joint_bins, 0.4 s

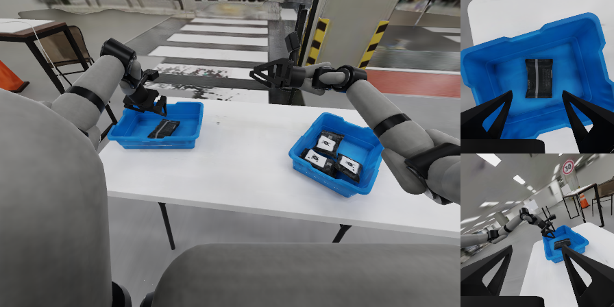R joints -38 27 -17 -84 59 38 -66, 604 -14 279, 4 99 10, 88 1 -48, 89. L joints -47 34 -17 -71 16 72 -37, 649 338 116, 40 -11 -91, -27 -96 0, 89. Torso joints 520. Base. Camera 63 59 501, 70 0 -72, 0 -100 1

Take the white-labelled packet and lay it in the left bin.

128 128 128 128 128 128 128 254 124 129 127 127 128 130 127 254 128 128 128 128
